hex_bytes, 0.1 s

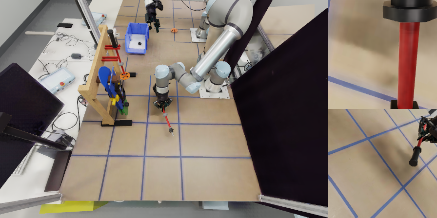R -54 608 1010, 18 59 -79, -58 -58 -56, 87. L 21 819 430, 4 96 -29, 94 5 33, 13. Camera 914, 3 88 47, 100 -3 0

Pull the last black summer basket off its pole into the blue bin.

80080080080080080000084E7FD7B082783F704FFF
